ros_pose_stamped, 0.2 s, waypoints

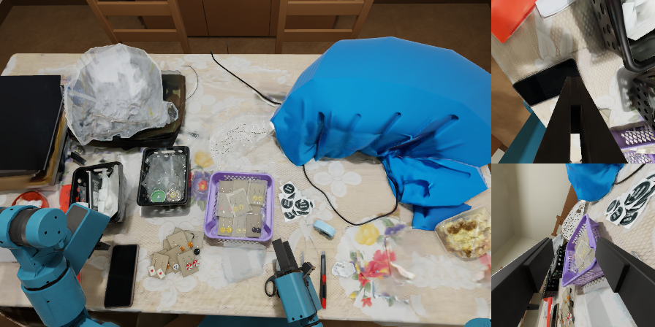R 433 -73 108, 94 32 -13, 2 -42 -91, 46. L 421 383 105, 0 1 -100, 95 -32 0, 0. Camera 369 -3 766, 40 4 -92, 3 -100 -3
right_pose: {position: {x: 0.4333, y: -0.0733, z: 0.1078}, orientation: {x: -0.688, y: 0.303, z: -0.487, w: 0.444}}
right_gripper: {position: 0.0460}
left_pose: {position: {x: 0.4210, y: 0.3830, z: 0.1047}, orientation: {x: -0.813, y: -0.582, z: -0.001, w: 0.003}}
left_gripper: {position: 0.0000}

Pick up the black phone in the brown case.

right_pose: {position: {x: 0.4134, y: -0.0354, z: 0.1423}, orientation: {x: -0.642, y: 0.299, z: -0.331, w: 0.623}}
right_gripper: {position: 0.0397}
left_pose: {position: {x: 0.4051, y: 0.3691, z: 0.0742}, orientation: {x: -0.683, y: -0.730, z: -0.001, w: -0.001}}
